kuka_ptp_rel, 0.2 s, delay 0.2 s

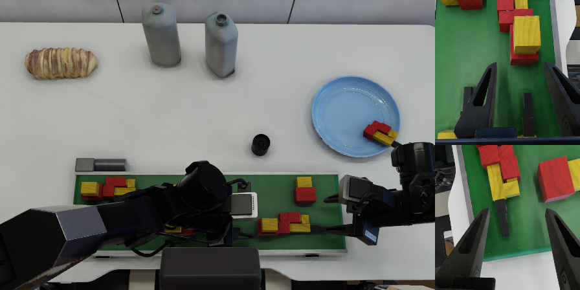R joints -1 85 -40 42 43 -73, 159 -223 84, 5 69 -72, 97 -20 -12, 54. L joints -63 109 -55 -10 -22 18, 146 -72 74, -1 -77 -64, -100 0 1, 48. Camera 1 2 865, 35 -2 -94, 0 -100 2

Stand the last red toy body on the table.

R: PTP_REL {A1 3.93, A2 -0.02, A3 -2.47, A4 -0.52, A5 -4.51, A6 12.17}
R: GRIP(57.3)
L: PTP_REL {A1 5.17, A2 0.64, A3 -0.80, A4 2.06, A5 -3.59, A6 4.25}
L: GRIP(54.1)
